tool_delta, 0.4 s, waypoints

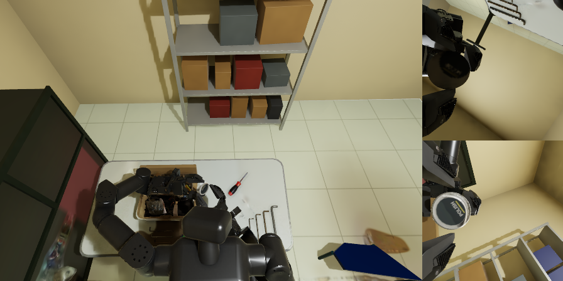R -65 1069 460, -56 -30 77, 68 36 64, 82. L -54 1074 457, 99 -8 -14, -1 -87 49, 68. Camera 1392, -2 82 57, 100 2 0

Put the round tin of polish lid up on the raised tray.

R497501503500500500500 L500500500500500500489
